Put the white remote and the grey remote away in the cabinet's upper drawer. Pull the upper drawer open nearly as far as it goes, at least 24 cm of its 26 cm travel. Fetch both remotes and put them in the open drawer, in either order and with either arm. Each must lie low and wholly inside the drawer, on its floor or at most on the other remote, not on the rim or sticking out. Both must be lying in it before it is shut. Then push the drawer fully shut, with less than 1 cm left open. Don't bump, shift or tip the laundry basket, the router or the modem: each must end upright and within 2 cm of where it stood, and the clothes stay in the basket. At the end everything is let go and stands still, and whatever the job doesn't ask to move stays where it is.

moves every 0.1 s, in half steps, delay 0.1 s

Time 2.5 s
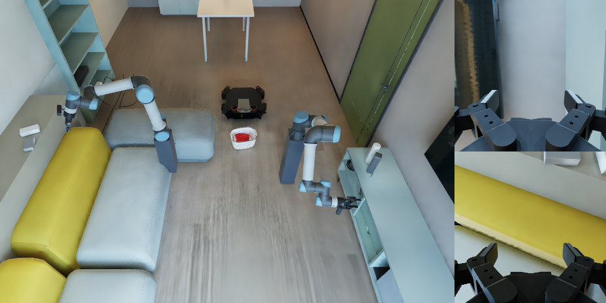C548 R202864636454587484464498593085 L738957532599494486506600502085

R279498600493530514500 L552744464491546478500
R293500596493528514500 L543748480493548484500
R305502593495526512500 L534750494495548488500
R338502578496522510500 L534750510496548494500
R365504566498520508500 L533750522498546498500
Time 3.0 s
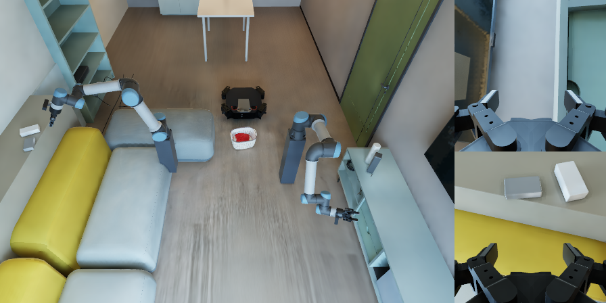C548 R170863650445583488478499598085 L745993526591482463517598494085

R408504548498514506500 L557726527498540500500
R442504531498510504500 L581702530500534500500
R467506518 L593654524500524502500
R483506511 L599614519500514502500
R492506506 L575574514502508502500
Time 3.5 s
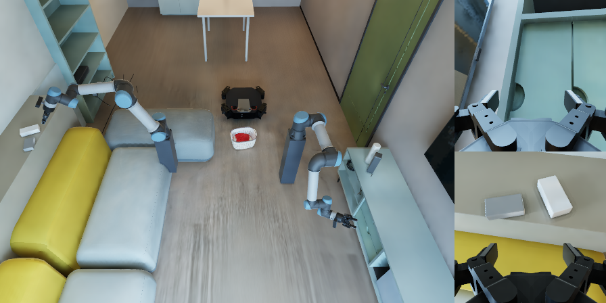C548 R157862656442581491485500599085 L754999528582480446516598489085

R496506504 L552544510
R498504504 L530526507
R498504502 L516516507
L508512506
L506510506
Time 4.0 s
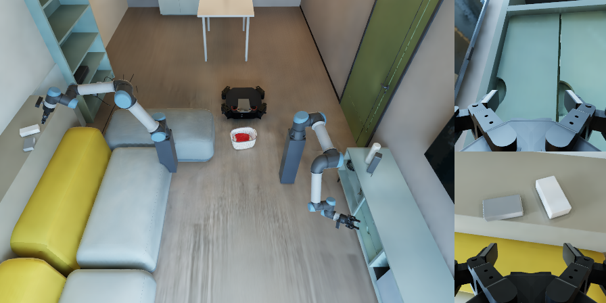C548 R156863657442581491486500599085 L761999529581481444515598489085

L504508506
L502504504
hold
hold
hold
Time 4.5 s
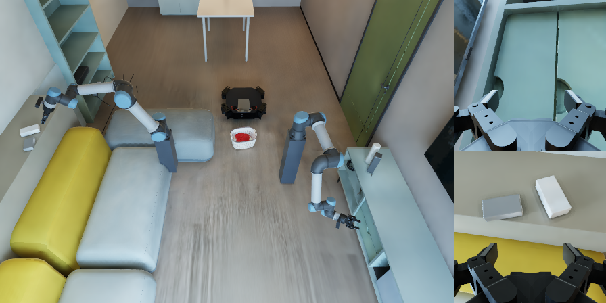C548 R156863657442581491486500599085 L762999529581482444515598489085

R486508507500494500500 L519498489
R469518515500490500500 L539496480
R443534529500484500500 L564494467
R422546540500480502500 L582492458
R404556550500476502500 L582494464
R393562555500474504500 L575494472
R389566557500472504500 L563496481
